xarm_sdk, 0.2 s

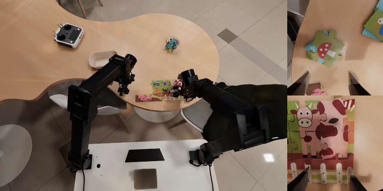R 337 -230 30, 28 4 -96, -8 -100 -6, 54. L 389 80 37, 0 -1 -100, 95 -32 0, 56. Camera 11 -4 805, 39 -1 -92, -4 -100 -1
right.set_servo_cartesian([337.4, -229.6, 30.4, -176.5, -16.2, -5.4])
right.set_gripper_position(526)
left.set_servo_cartesian([389.1, 80.4, 36.7, 180.0, 0.8, 71.2])
left.set_gripper_position(547)

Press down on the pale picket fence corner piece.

right.set_servo_cartesian([331.0, -238.8, 23.5, -179.9, -20.4, 10.0])
right.set_gripper_position(525)
left.set_servo_cartesian([386.8, 87.7, 28.8, 180.3, -0.3, 56.7])
left.set_gripper_position(550)
